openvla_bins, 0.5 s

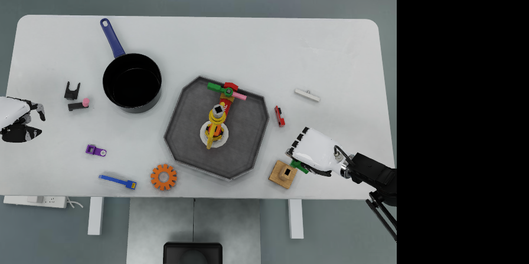R 258 77 900, -21 46 86, -80 -59 12, 7, tips -54 123 195, -56 169 188, -64 128 153, -84 130 144, -104 131 134. L -390 -16 875, 63 30 72, 19 -95 24, 23, tips 38 128 191, 44 180 195, 56 131 159, 76 135 150, 96 137 141. Camera 993, 0 -24 -97

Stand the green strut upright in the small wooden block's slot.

121 146 141 118 129 103 0 128 128 128 128 128 128 128 128 128 128 128 128 128 128 128 128 128 128 128 128 128 77 128 128 128 128 128 128 128 128 128 128 128 128 128 128 128
